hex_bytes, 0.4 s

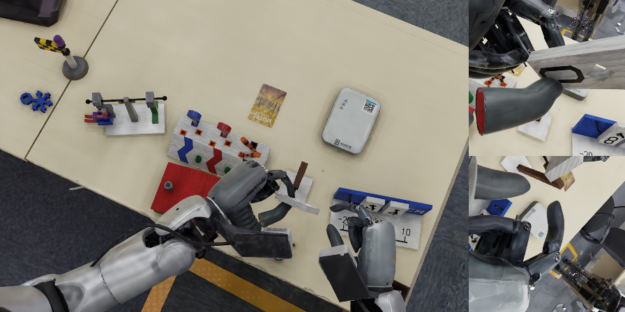R 153 982 178, -76 48 44, 16 -51 85, 21, tips -44 150 33, -12 171 84, -19 121 31, -40 123 35, -59 115 34. L 93 1029 223, 79 60 -10, -34 31 -89, 8, tips 45 -121 79, 40 -140 115, 16 -111 61, -1 -116 67, -23 -112 66. Camera 1228, 0 96 28, 100 0 0

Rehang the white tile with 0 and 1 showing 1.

8908067ED88D6975049AA800800800800800800800800800800800800800800800800800800800800800FFF800800800800800800800800800800800800800800800
